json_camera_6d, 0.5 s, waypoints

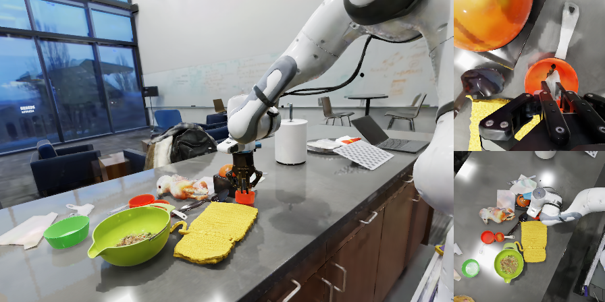R 65 155 844, 6 96 26, 98 -1 -20, 15. Camera 412, -7 -96 -26
{"arm": {"position": [0.065, 0.155, 0.844], "rotation": [0.186, -0.269, 0.945, 0.980, -0.012, -0.196], "gripper": 0.015}}

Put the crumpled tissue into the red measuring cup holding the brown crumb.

{"arm": {"position": [0.064, 0.156, 0.846], "rotation": [0.185, -0.264, 0.947, 0.981, -0.012, -0.195], "gripper": 0.000}}
